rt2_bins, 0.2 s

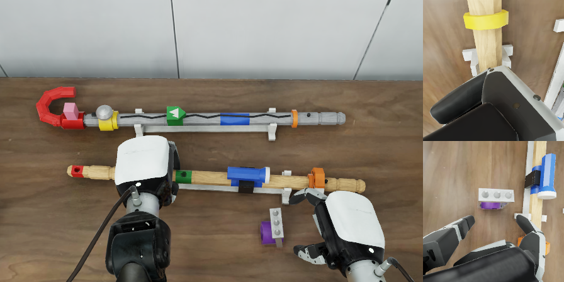R 402 -127 54, 15 45 -88, 98 5 19, 65, tips -12 114 183, -9 198 178, -16 123 109, -30 128 112, -51 130 118. L 496 74 33, 9 -34 -94, 99 -10 13, 22, tips 46 140 167, 43 180 163, 39 129 100, 54 130 101, 76 130 103. Camera 150 8 844, 46 0 -89, 1 -100 0

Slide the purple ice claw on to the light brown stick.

0 127 130 124 127 132 129 65 128 128 128 128 128 128 128 128 128 128 128 128 128 128 128 128 128 128 128 126 127 255 128 128 128 128 128 128 128 128 128 128 128 128 128 128 128
